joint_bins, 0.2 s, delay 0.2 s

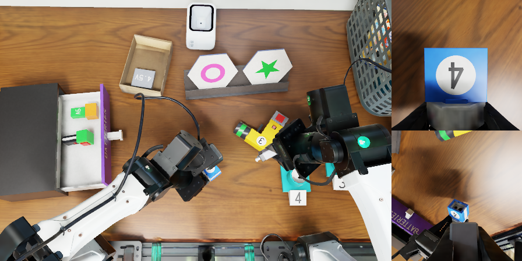R joints 11 68 67 -72 -20 68, 220 -146 218, 21 38 -90, -75 -53 -40, 18. L joints -45 78 40 -25 16 3, 185 8 88, 13 -50 -86, -80 -56 20, 39. Camera 26 34 900, 33 -2 -94, 0 -100 2

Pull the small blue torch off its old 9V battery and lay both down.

133 132 118 137 124 140 0 128 125 124 123 120 126 0
